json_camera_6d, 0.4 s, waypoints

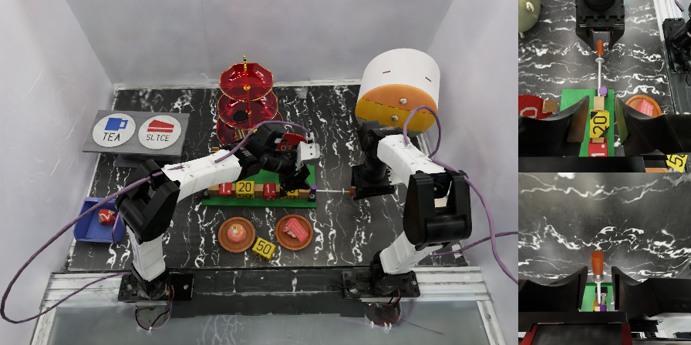R 296 54 983, 19 52 83, -3 85 -52, 40. L 135 20 921, 89 26 38, -2 85 -52, 40. Camera 940, -2 -51 -86
{"right": {"position": [0.296, 0.054, 0.983], "rotation": [0.981, -0.077, -0.179, -0.029, 0.851, -0.525], "gripper": 0.040}, "left": {"position": [0.135, 0.020, 0.921], "rotation": [0.462, -0.454, -0.762, -0.022, 0.853, -0.522], "gripper": 0.040}}

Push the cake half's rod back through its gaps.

{"right": {"position": [0.296, 0.062, 0.999], "rotation": [0.981, -0.077, -0.179, -0.028, 0.853, -0.522], "gripper": 0.040}, "left": {"position": [0.135, 0.020, 0.921], "rotation": [0.462, -0.454, -0.762, -0.023, 0.853, -0.521], "gripper": 0.040}}
